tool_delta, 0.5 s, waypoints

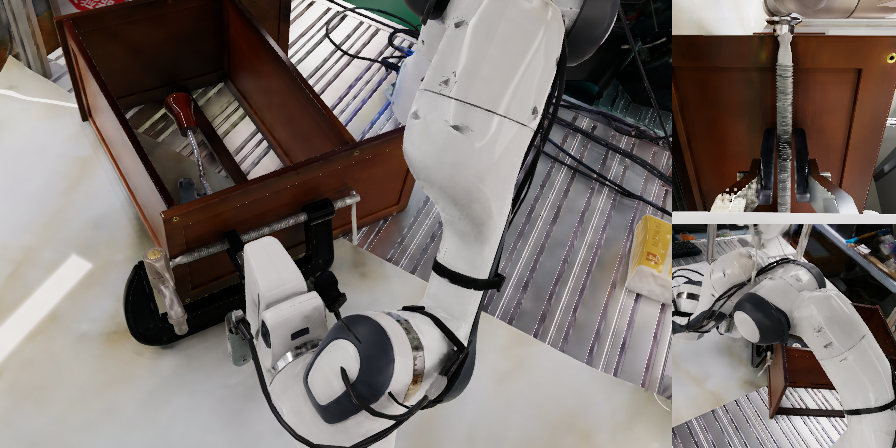R -58 655 460, -48 8 87, -4 -100 7, 12. Camera 776, 9 79 61, 99 -11 0

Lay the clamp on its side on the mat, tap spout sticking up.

R460523361519529494488
